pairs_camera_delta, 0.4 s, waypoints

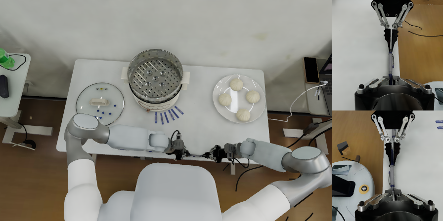R 204 250 1373, -65 23 72, 6 -93 36, 5. L 126 245 1375, 56 33 76, -6 93 -35, 8. Camera 1381, 1 -35 -93

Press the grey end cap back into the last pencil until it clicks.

R: position x=-1 y=-2 z=-3 rotation rx=+0.0 ry=+0.0 rz=-0.1 grip=+18 | L: position x=+0 y=-3 z=-2 rotation rx=+0.0 ry=+0.4 rz=+0.0 grip=+15
